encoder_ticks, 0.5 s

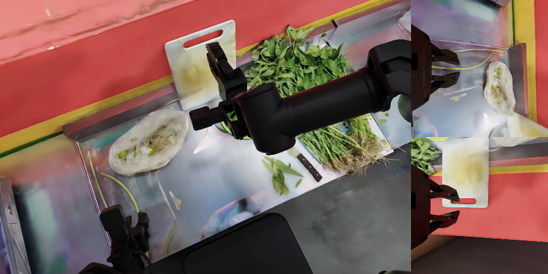R joints -96 -23 114 -101 -62 64 -54, 650 -91 309, 97 -1 -25, 25 0 97, 30. L joints 17 39 4 -126 74 66 42, 353 285 68, 48 -3 -88, -6 -100 0, 23. Camera 266 94 970, 25 -12 -96, -40 -92 1
960,1791,3340,899,1340,2780,1436,30,2236,2494,2095,612,2893,2794,2522,23

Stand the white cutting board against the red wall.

979,1761,3294,827,1293,2838,1369,30,2236,2494,2095,612,2893,2794,2522,24
